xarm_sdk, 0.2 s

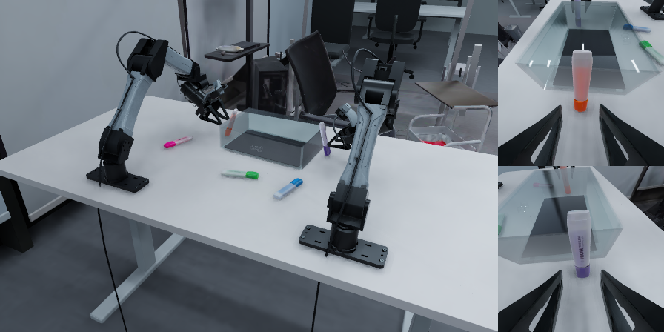R 445 -203 61, 9 83 -55, 99 -13 -3, 53. L 441 227 65, 0 -82 -57, -100 -1 1, 54. Camera -723 -464 616, 78 39 -49, 44 -90 -1
right.set_servo_cartesian([444.8, -203.5, 60.9, -176.9, -56.7, 80.0])
right.set_gripper_position(462)
left.set_servo_cartesian([441.1, 227.4, 65.4, 179.1, -55.4, -88.7])
left.set_gripper_position(466)

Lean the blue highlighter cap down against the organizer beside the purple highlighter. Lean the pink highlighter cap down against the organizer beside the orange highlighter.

right.set_servo_cartesian([415.8, -211.7, 81.0, -184.9, -53.4, 88.3])
right.set_gripper_position(470)
left.set_servo_cartesian([428.6, 247.4, 83.0, 175.6, -51.6, -81.1])
left.set_gripper_position(470)
